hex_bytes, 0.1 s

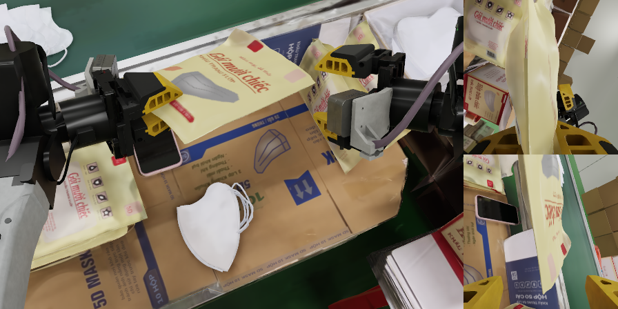R 116 514 320, -83 39 39, -6 -77 64, 59. L -73 512 309, 89 21 41, 2 -91 42, 11. Camera 806, 0 91 42, 100 0 0

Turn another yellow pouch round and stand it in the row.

7C580D7C885A75984F5C18017FD8037FD801A12F15
